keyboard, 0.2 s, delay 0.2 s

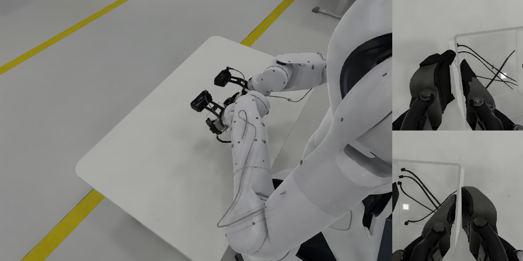R 118 731 633, -55 83 13, 47 17 86, 4. L 67 731 562, -31 82 47, 65 -18 74, 4. Camera 824, 0 81 59, 100 0 0

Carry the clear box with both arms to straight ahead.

R> d1 f10 x4 L> d1 f10 x4
